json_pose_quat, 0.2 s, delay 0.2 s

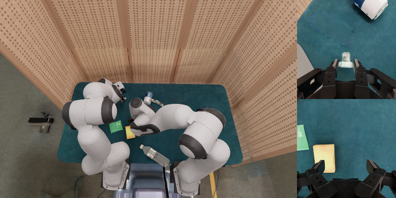R 300 120 125, 3 0 -100, 25 -97 1, 85. L 500 269 106, 20 -29 -94, -81 -58 1, 29. Camera -134 34 1268, 49 2 -87, 7 -100 2
{"right": {"position": [0.300, 0.120, 0.125], "rotation": [0.002, 0.992, 0.127, 0.017], "gripper": 0.085}, "left": {"position": [0.500, 0.269, 0.106], "rotation": [0.083, 0.876, -0.449, 0.157], "gripper": 0.029}}

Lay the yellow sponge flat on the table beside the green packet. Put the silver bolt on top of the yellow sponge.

{"right": {"position": [0.322, 0.050, 0.139], "rotation": [-0.002, 0.991, 0.130, 0.001]}, "left": {"position": [0.437, 0.250, 0.110], "rotation": [0.101, 0.817, -0.550, 0.142], "gripper": 0.000}}
